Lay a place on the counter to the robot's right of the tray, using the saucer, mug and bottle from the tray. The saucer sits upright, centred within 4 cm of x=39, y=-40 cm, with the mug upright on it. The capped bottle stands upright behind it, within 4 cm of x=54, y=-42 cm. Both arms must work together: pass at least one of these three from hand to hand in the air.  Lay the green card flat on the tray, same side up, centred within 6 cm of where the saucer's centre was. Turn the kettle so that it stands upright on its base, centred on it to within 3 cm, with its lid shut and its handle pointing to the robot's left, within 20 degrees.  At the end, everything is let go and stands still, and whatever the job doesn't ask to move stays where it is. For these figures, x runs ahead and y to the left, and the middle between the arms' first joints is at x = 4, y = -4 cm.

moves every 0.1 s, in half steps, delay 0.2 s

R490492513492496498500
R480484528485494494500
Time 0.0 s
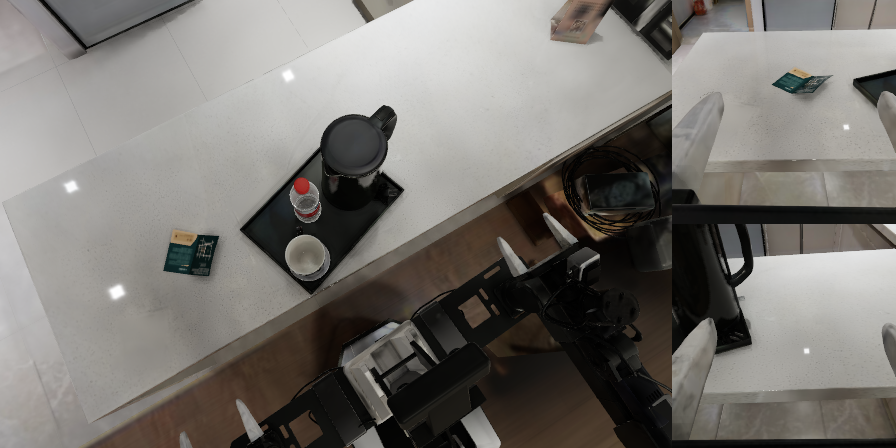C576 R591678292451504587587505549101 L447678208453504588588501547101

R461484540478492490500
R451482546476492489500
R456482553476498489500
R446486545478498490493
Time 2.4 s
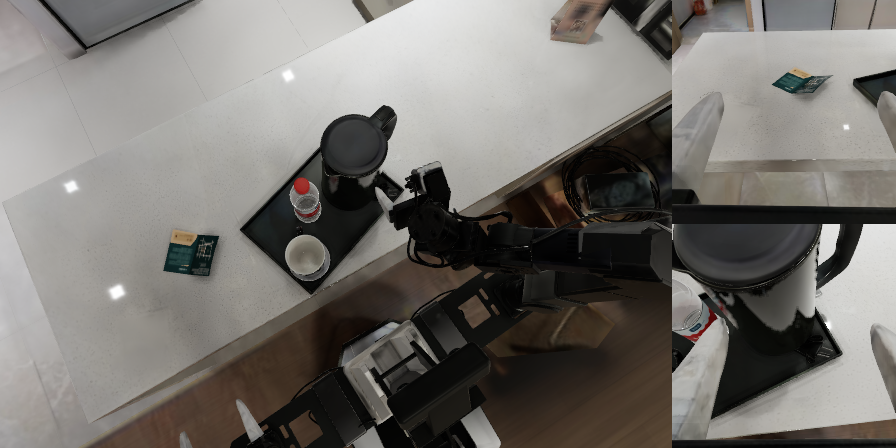C576 R527672311464553577592507538087 L447678208453504588588501547101

R440504484500510496500
R422508479501508494500
R446506485501504494500
R449504485502504497495
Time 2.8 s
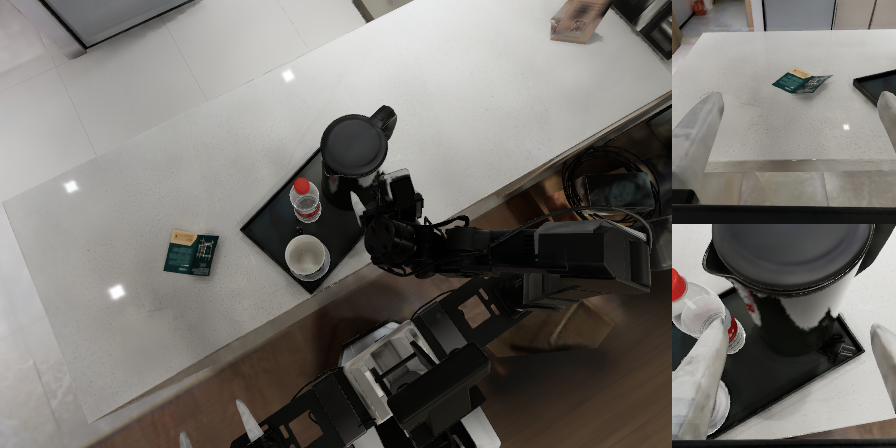C576 R516673309470554579594505532087 L447678208453504588588501547101

R442504481504508498495
R425510474504506498500
R448512482502504497500
R454508483504504498500
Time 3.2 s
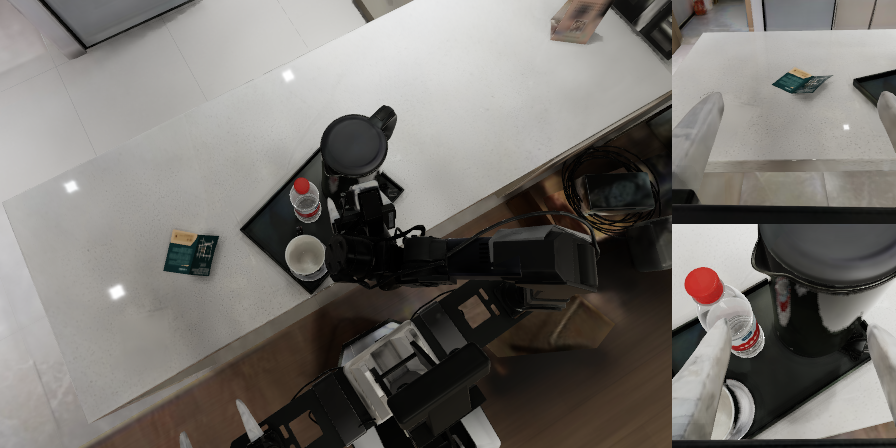C576 R505674305475553581596502528082 L447678208453504588588501547101

R456504484505504499500
R454508480504502500500
R463510484504504500500
R469506489
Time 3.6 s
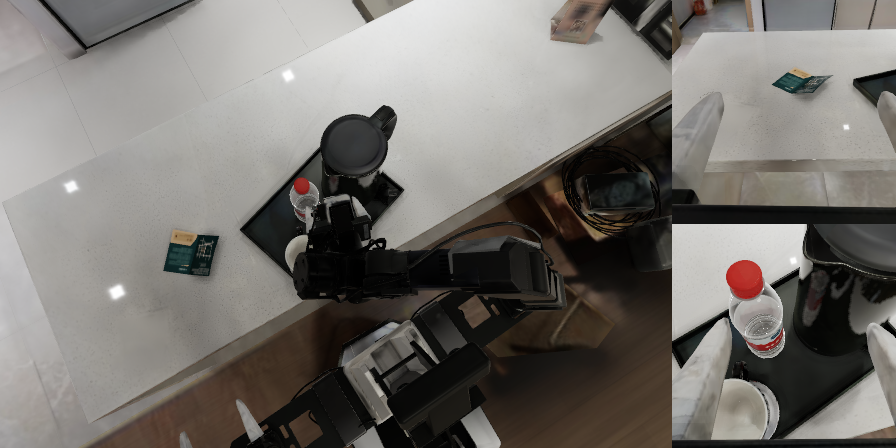C576 R496676301477551583597501526082 L447678208453504588588501547101

R481504494
R486502497503500499500
R489500496
R485504494503502499500
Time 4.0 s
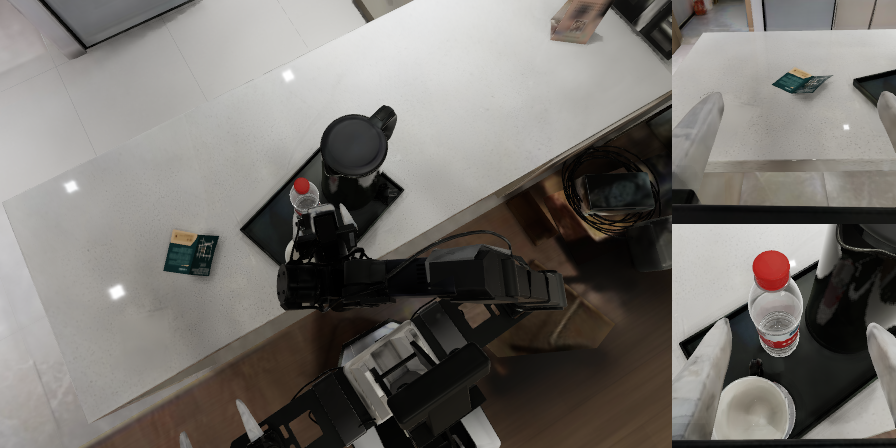C576 R492676300478549584597501524082 L447678208453504588588501547101

R487504495
R485504494
R487504495503500499500
R492502498
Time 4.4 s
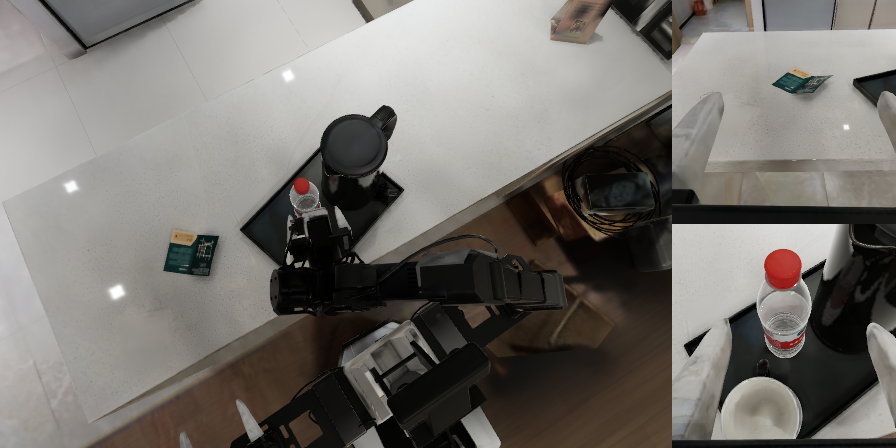C576 R489677298479548585597501524082 L447678208453504588588501547101

hold
hold
hold
hold
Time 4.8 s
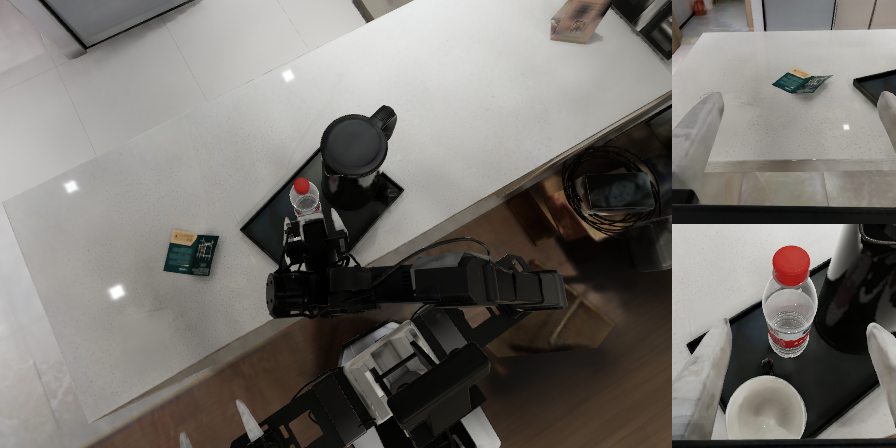C576 R488678298479547585597501524082 L447678208453504588588501547101

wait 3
R497520510
R494540519
R494560531
R494566535
R495562534
R494562535
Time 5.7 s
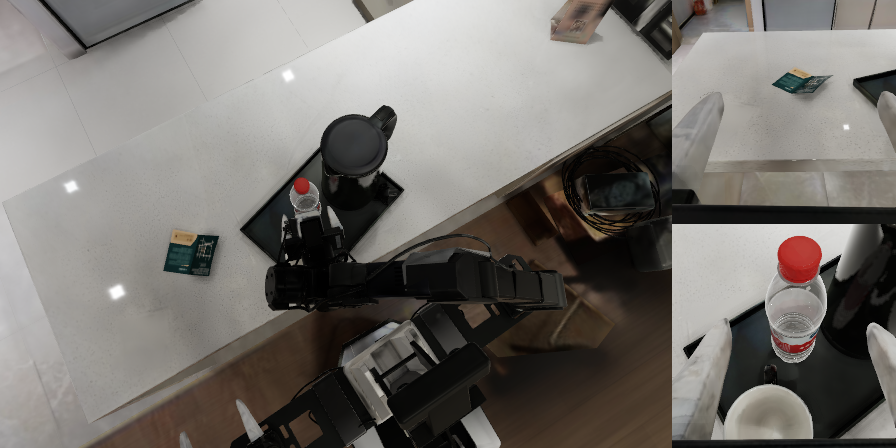C576 R486686302478547586597501524082 L447678208453504588588501547101

R491564541
R493556544
R493546544
R493532540
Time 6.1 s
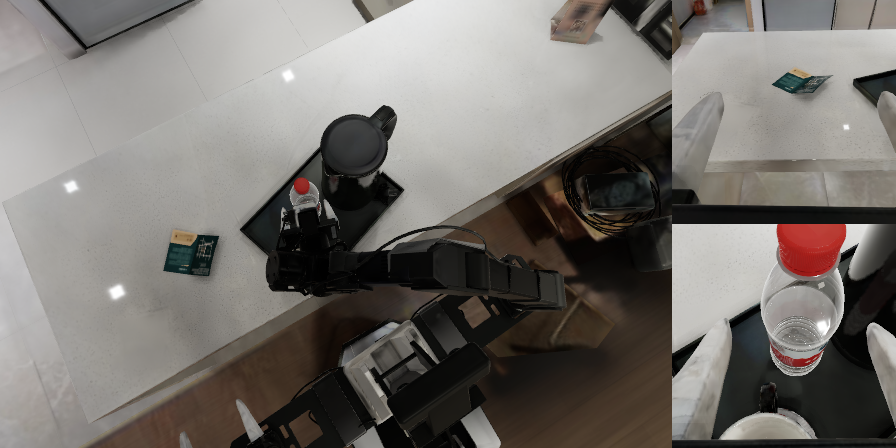C576 R484698309478547586597501524082 L447678208453504588588501547101

R493526537
R497516521500502500460
R501508510500502500460
R502502501500500500460
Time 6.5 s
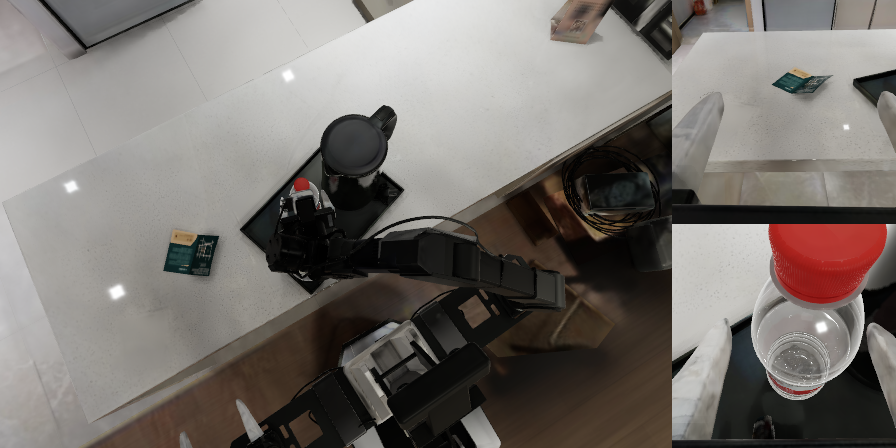C576 R483703316479547586597500523069 L447678208453504588588501547101

R500502500500500500460
R500500500499500502460
R500500500499500502460
hold
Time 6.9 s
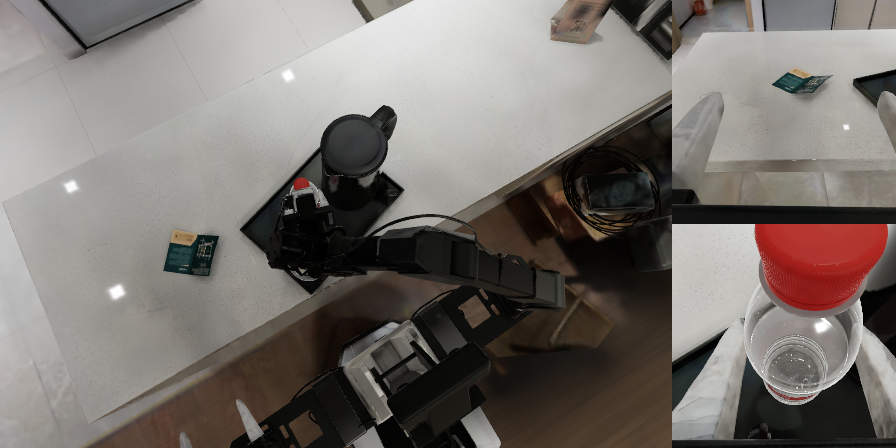C576 R483703316480547586597500523064 L447678208453504588588501547101

hold
R499484497
R499470497
R500452496
R500430496
R497424498503500506490
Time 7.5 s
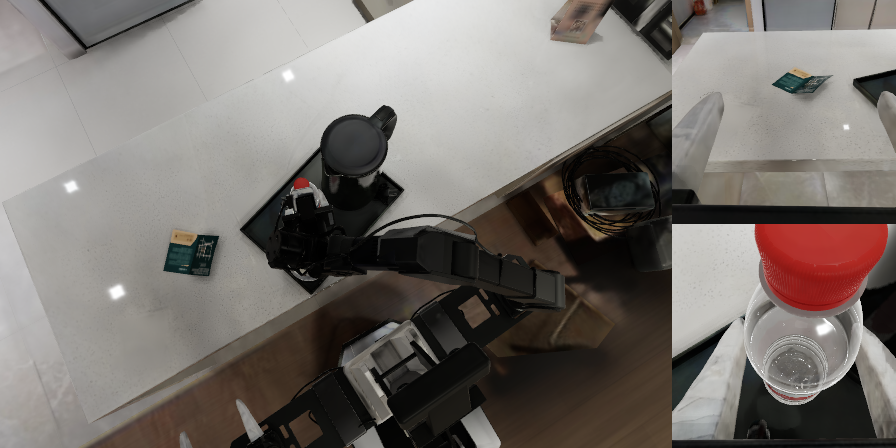C576 R484702316481549585597497524064 L447678208453504588588501547101

R494428499504500509490
R497452501503502506490
R497470501503502506490
R497476501503502506490
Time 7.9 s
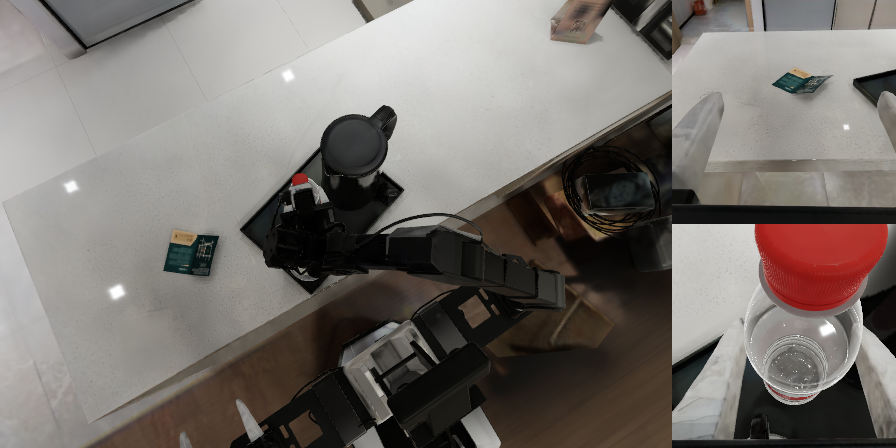C576 R484694315480549585597498524063 L447678208453504588588501547101

R497478501504500505490
R497478501504500505490
R499478502503502506490
R499480502
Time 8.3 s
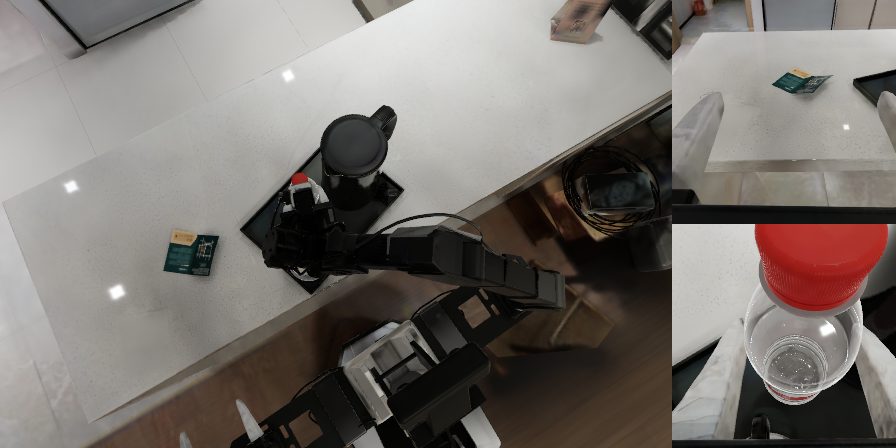C576 R483694315480549585597498524063 L447678208453504588588501547101

R499486502
R498492499
hold
hold
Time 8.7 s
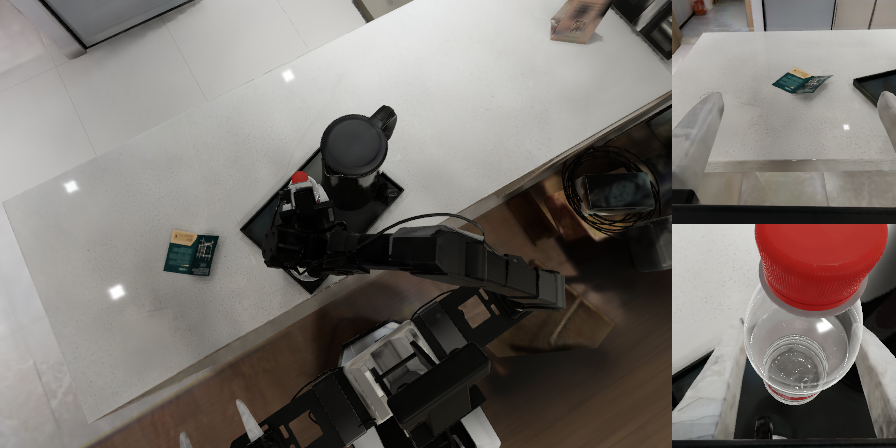C576 R483691315479548585597500523063 L447678208453504588588501547101

hold
hold
R496480511501496498490
R491458520501492498490
R486440536498490503490
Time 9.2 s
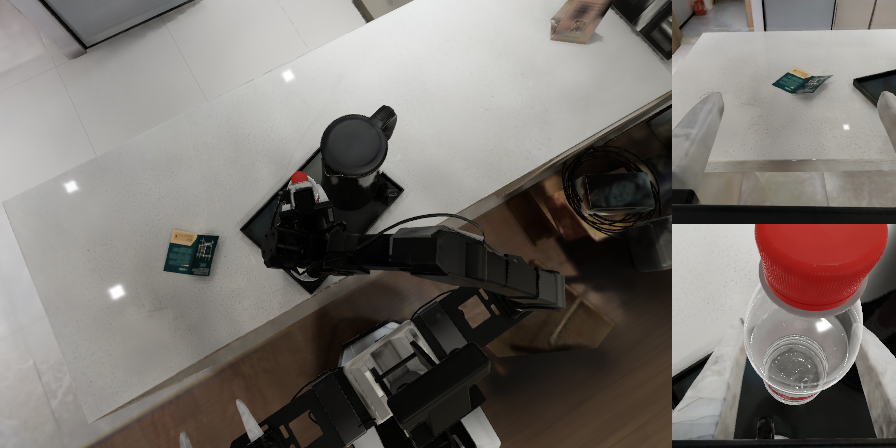C576 R483691315479548585597498525063 L447678208453504588588501547101

R487434550500490504490
R488436558500490504490
R491462536500494504490
R494470543501494503490
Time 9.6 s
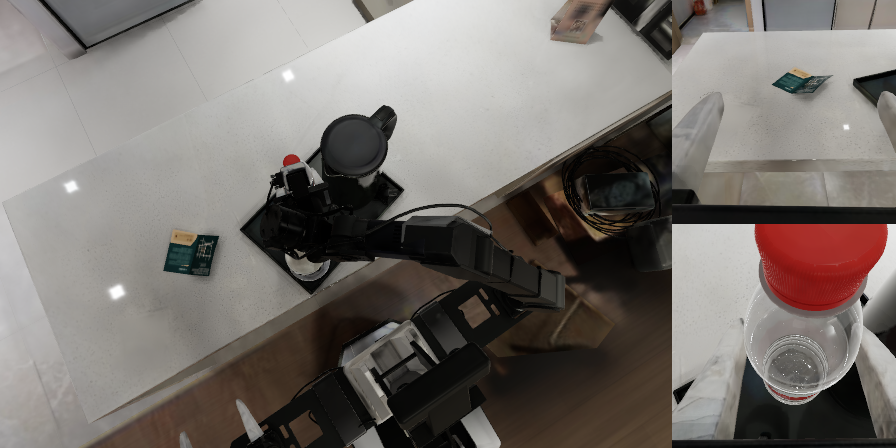C576 R480680323472548583594499533063 L447678208453504588588501547101

R492474555500490500490
R492466571500490504490
R498476556500496504490
R506490554501496503490
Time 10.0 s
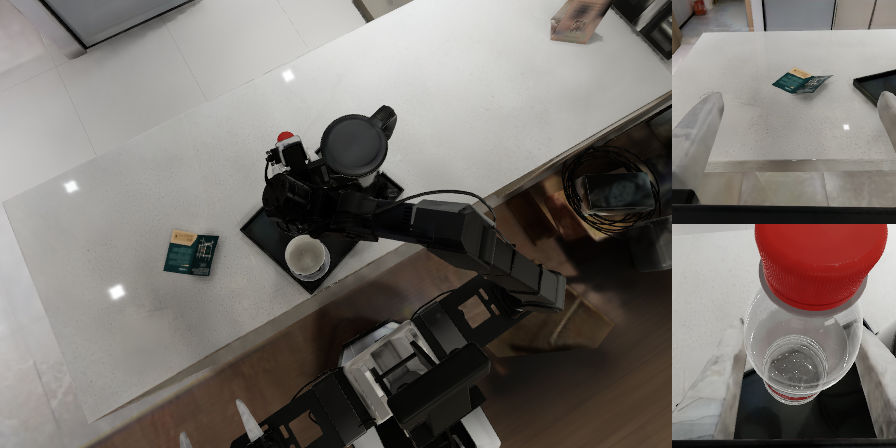C576 R478674332466548581592499540063 L447678208453504588588501547101

R508500560500490500490
R514498572499490502490
R518490561
R526486552501496505490 L503498506496504500500
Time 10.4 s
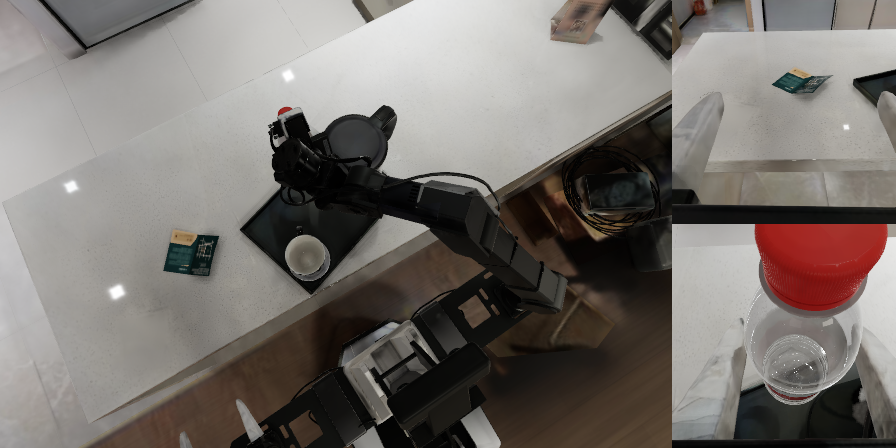C576 R480674343462549578589498545063 L447678208453504588588501547101

R530490549501490503490 L506498513494508499500
R544492560501490503490 L507496516491510500500
R538492551 L505498512493508501500
R542492543501496503490 L510496519489512499500
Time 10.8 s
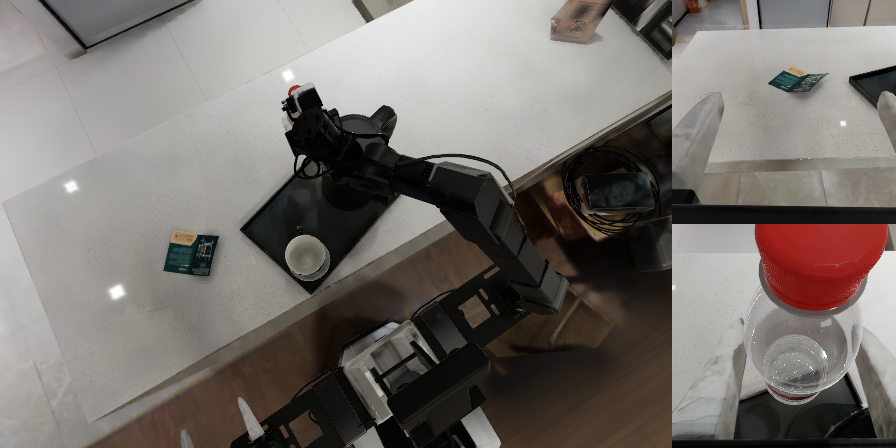C576 R485673353457549576587499549063 L448677210456507590590502544101

R543494534500490504490 L514496529486516497500
R559492543500490504490 L511496534483518497500
R549490539 L503498523488510498500
R549492530502498504490 L508500526488514498500
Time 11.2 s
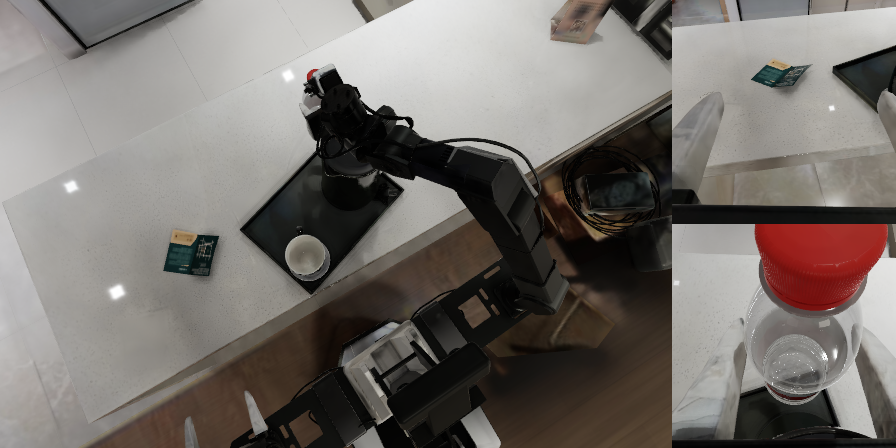C576 R494673360453549573584500554063 L450676214465514593594504534101

R551492524502490504490 L512498532487518499500
R565494528501490503490 L513500537483522497500
R553490528 L508502526488514498500
R552492523502496504490 L509502528489516499500
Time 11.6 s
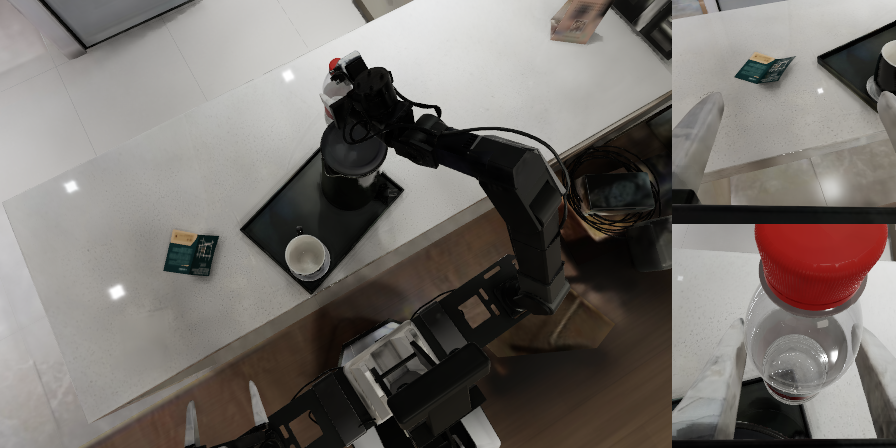C576 R505673365450549571582500557063 L452676220476523594597506523101

R553496516502490504490 L512502535487520499500
R570498522501492503490 L508504542482520499500
R555496524 L505504528488512498500
R552498518502496504490 L510508531489514499500
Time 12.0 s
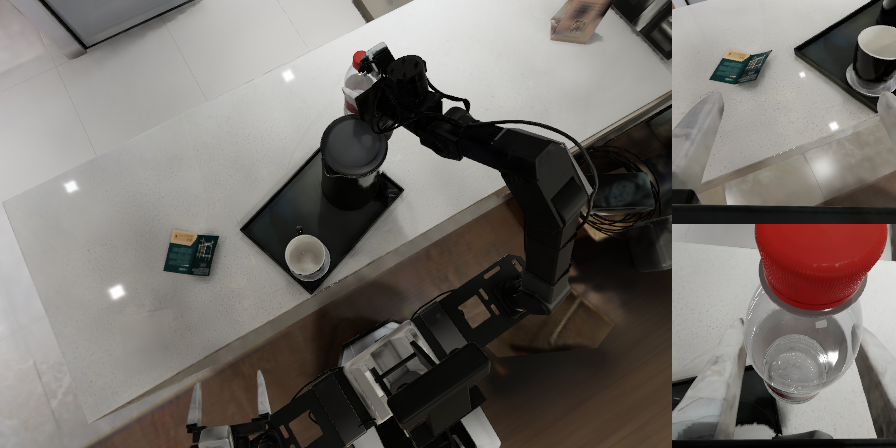C576 R516674369448550569580500560063 L454676226488531594599507510101

R551502511504490505490 L515508538489520499500
R570508515503492502490 L515512546485524498500
R555502517 L508510530489514499500
R549510512501496503490 L509512533489514499500
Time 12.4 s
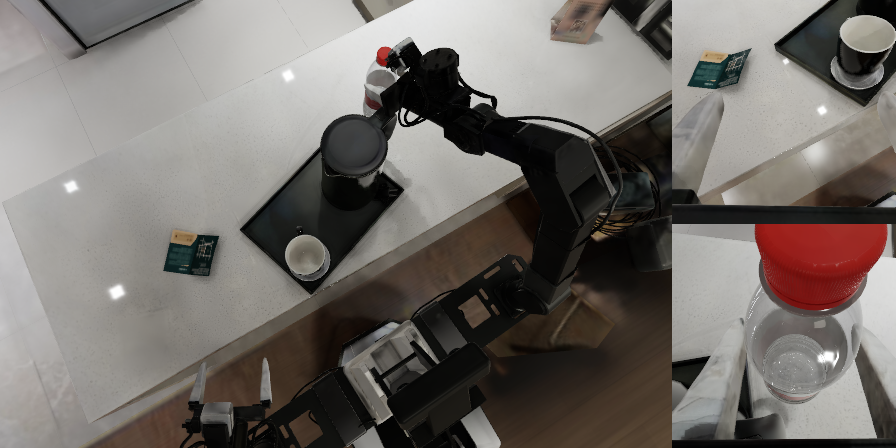C576 R528676372445549568578500563063 L457678233500537593600506497101

R549518507502490504490 L516514541491522500500
R566528510502492504490 L517518551489524499500
R550520513 L511516534490514497500
R542524508502496501490 L514520536492518498500
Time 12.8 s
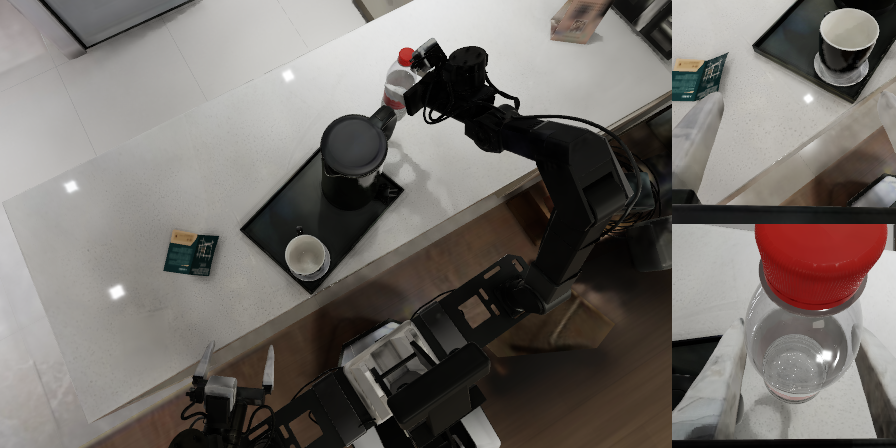C576 R538680374442549565575501566063 L459680240511542590599506485101

R538530506503490502490 L520524546494524499500
R553546507501492503490 L519534555492524498500
R542538508 L514528536492516498500
R526540503 L516532537495518497500
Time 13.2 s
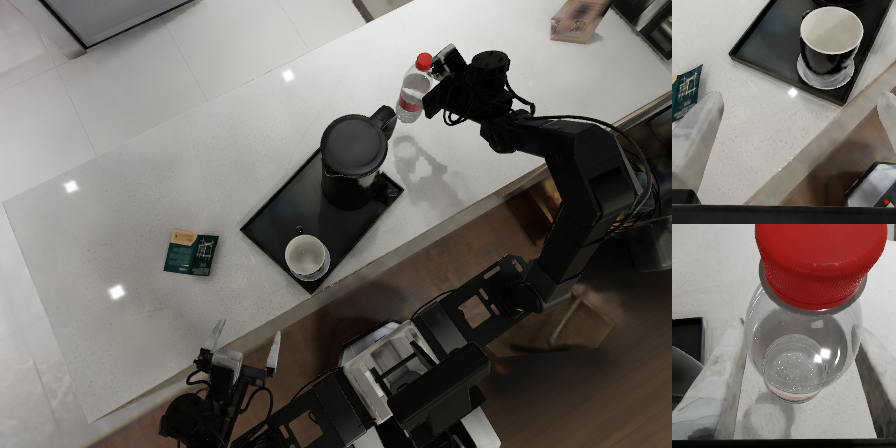C576 R547686375440548564573500568063 L463683248524545586596504471101

R515538502503494502490 L523536548499524497500
R517548503502494501490 L526552559496526495500
R517538503 L519540536495516497500
R506528501 L517538530498514496500
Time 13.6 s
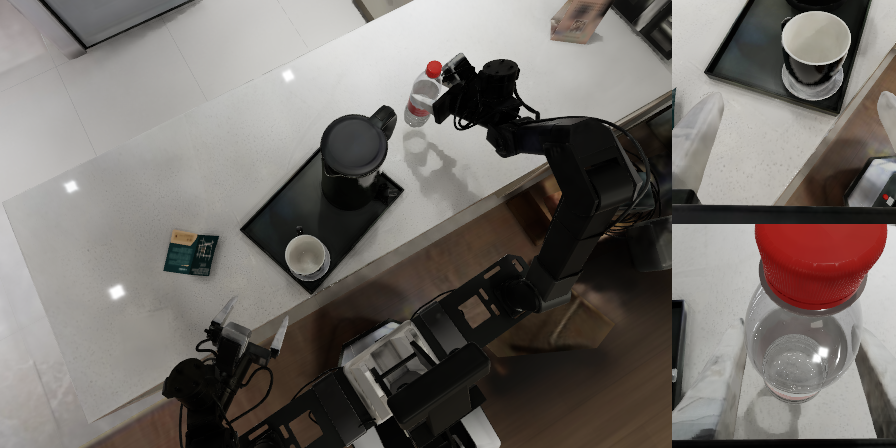C576 R552693375440548564573500569063 L467689257537545581591502458101

R499518502502496504490 L521532532504516498500
R499518502502494504490 L519542531499516497500
R501520498 L517538523497512498500
R502516501 L513528521499510497500
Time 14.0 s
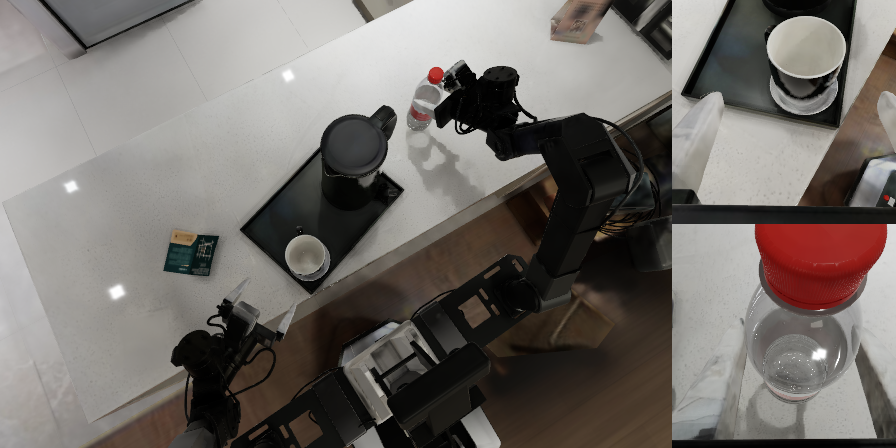C576 R553698376439548563572501569063 L470695263545544578586501449101

R500508500 L510516515501508498500
R498510499 L507514511500506500500
R497512501 L510510510502506501500
R497514501 L509512512503506499500
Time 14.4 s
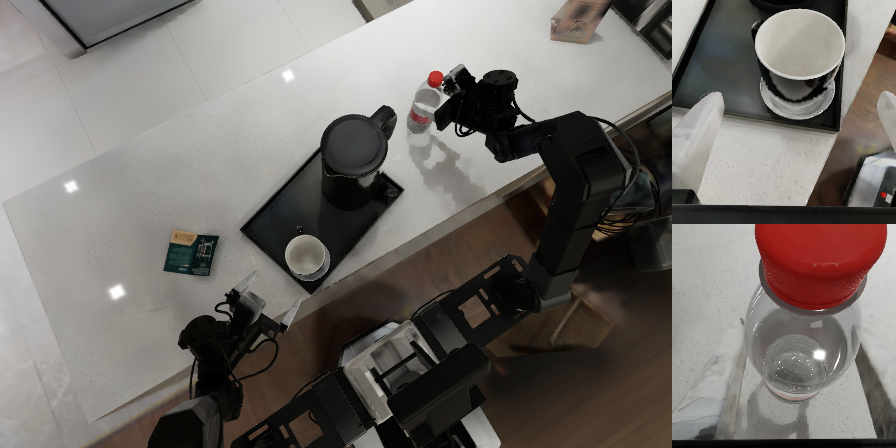C576 R554700376439548563572501569063 L471699266549544575584500445101

R498514499 L508512509501506498500
R498514499 L508514509
R497514501 L507512511500506500500
R497510501 L505508507
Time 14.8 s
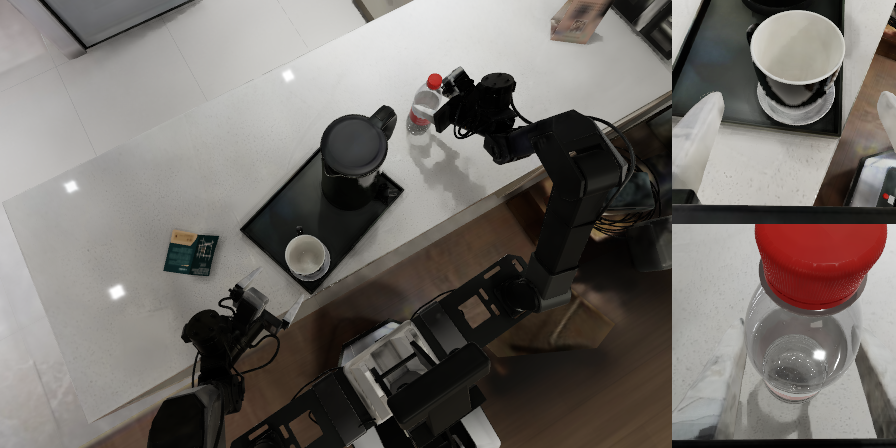C576 R554703376439548563572501569063 L473701268552543574582500443101

R498504499 L502504504
R498504496
R497504498
R498504499
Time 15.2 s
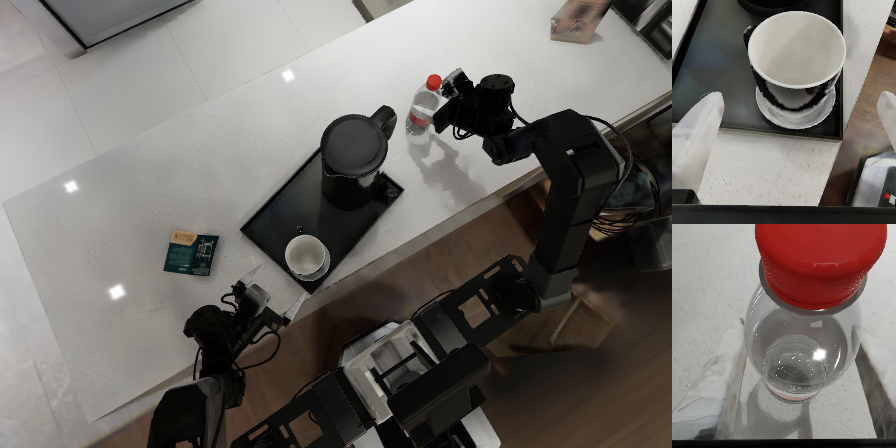C576 R554704376439548563572501569063 L473702269553543573581500441101

R498504499
R498504499
R498504499
R499504497
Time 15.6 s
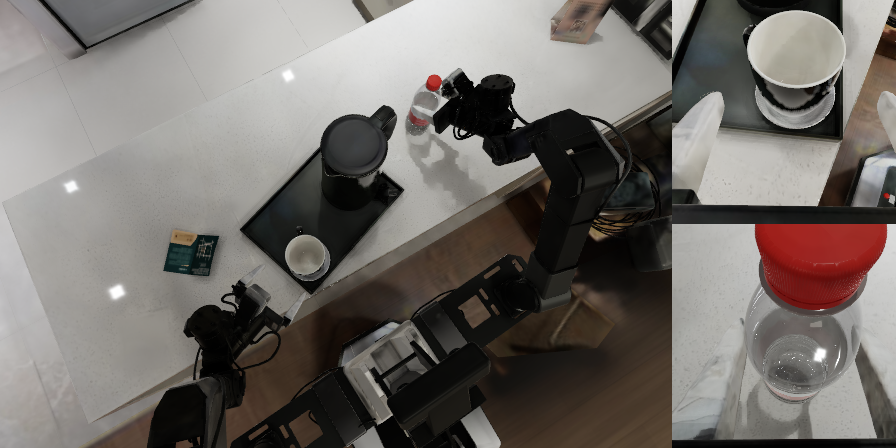C576 R554704376438547563571501570063 L473702269553543573581500441101

R501504498
R501504498
hold
hold
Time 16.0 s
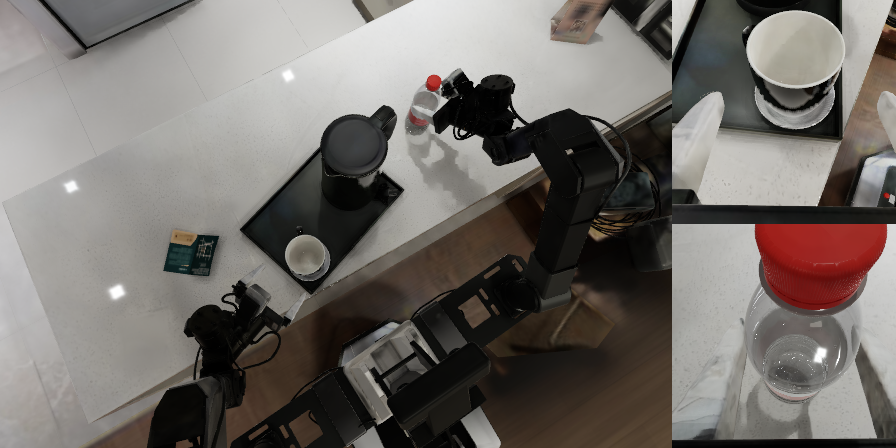C576 R554704376438547563571501570063 L474702269553543573581500441101

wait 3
R501504498498500499525 L504518509
R500506500498500499525 L509538517
R500506500498500499521 L517560523
R501504498 L519572527
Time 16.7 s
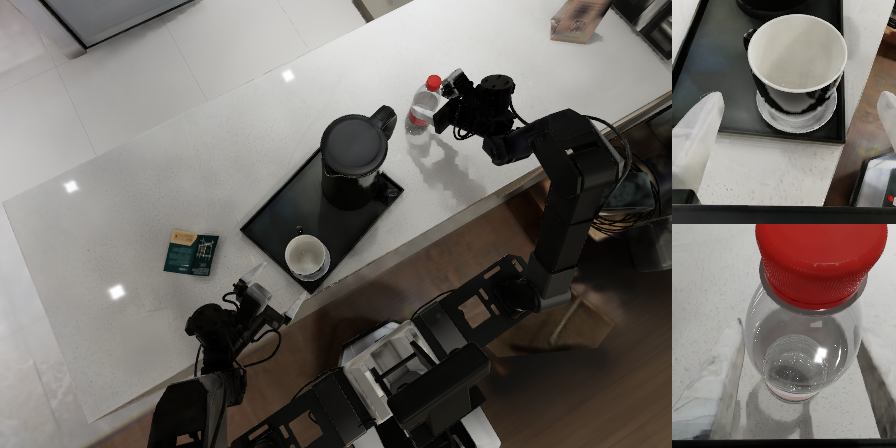C576 R553704376437547562571501571084 L474704271554541574580503440101

R501504498 L517560519
R517500482 L518548522
R533494466 L522536531
R544488447 L524522534
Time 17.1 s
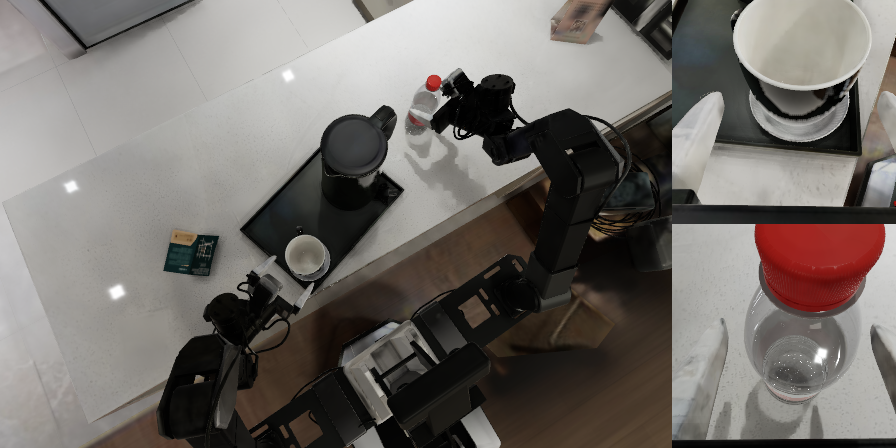C576 R554704375437547562571501571087 L478715275554543573580501440101

R544484440497502501500 L523516529
R539486435 L521510528
R513496433493502501490 L517506526
R485504429487500502490 L513508521
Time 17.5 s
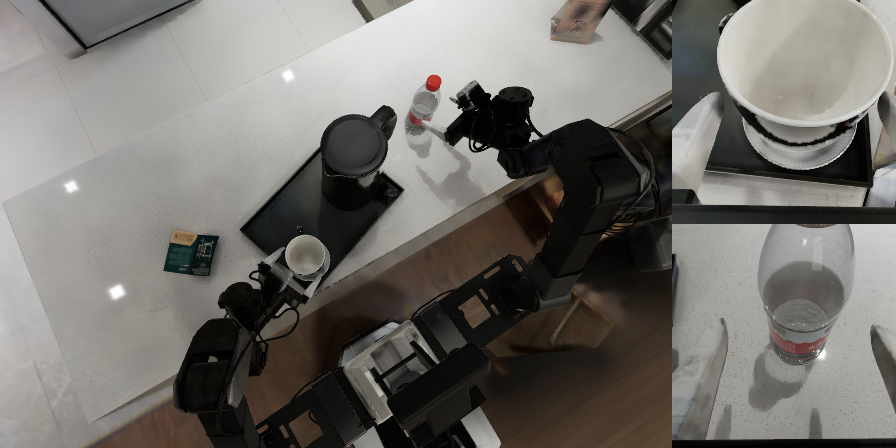C576 R562701364437548562571502570087 L482717282554542573580501440101

R466508426485498503494 L511504520
R478504450492498502500 L508504514
R473506455493498501492 L504502505501498498460
R465510448490500501492 L500502500500498500460
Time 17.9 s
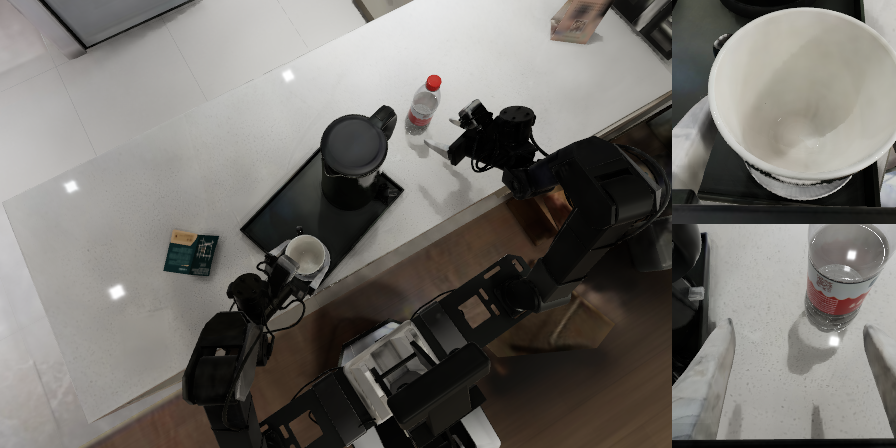C576 R559702352436551558570508571078 L485718286554542573580501440101

R453510434487496502495 L497502501500498500460
R467506453492498502500 L497500501500498500460
R466508458492498502491 L497500501498498499460
R460512449490500501492
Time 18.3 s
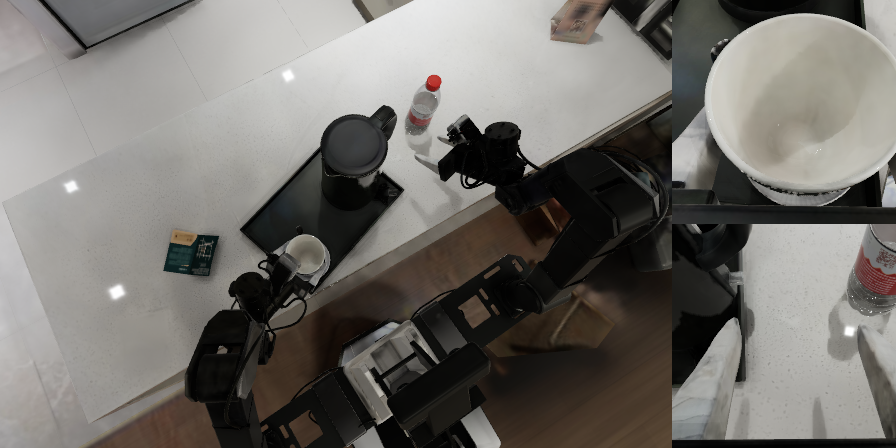C576 R552704343436554554570514570070 L485718286554541573580501440089

R449512436488496500495
R465506457493496501500
R465506460492498502491 L498488499
R459512451489500503492 L498476499
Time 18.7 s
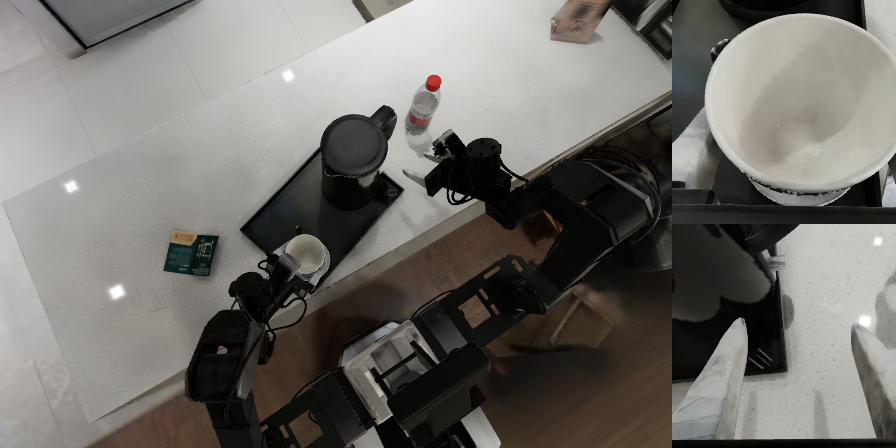C576 R544706334435557550570519569063 L485718286554542573580501441089

R447514435487496502495 L500466500
R465510457491496500500 L501468503
R466512458491496500492 L492452502507502499490
R460514452488500500492 L484436500509502500490
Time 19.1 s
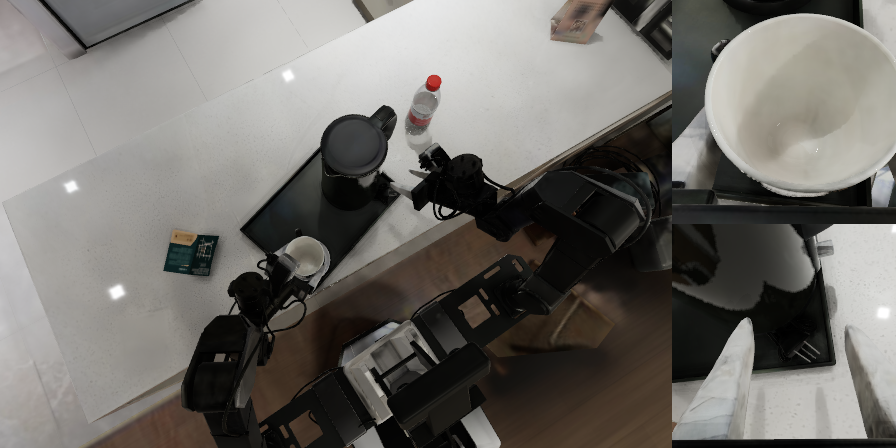C576 R536707325433559546569525568055 L485717284553545572581498441089

R448516438488498500495 L478420499511502501490
R464512459491498500500 L485432503512500500490
R464512459491496500491 L473446494510500499490
R457514455488500500491 L460458482507502499490
